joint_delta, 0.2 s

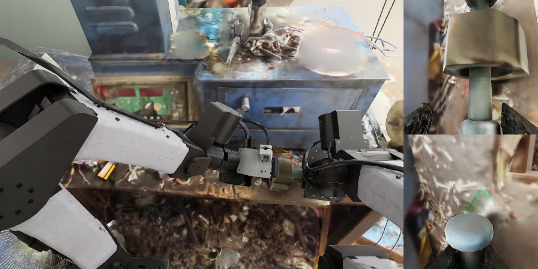R joints 4 57 23 -26 1 98, 232 -200 35, 49 0 -87, -87 9 -49, 19. L joints -42 89 35 11 15 58, 248 -79 51, 33 -67 -67, -86 8 -51, 59. Camera -97 -4 564, 64 9 -76, 8 -100 -5

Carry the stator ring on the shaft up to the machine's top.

R502506504502519503481 L507517482519519514499
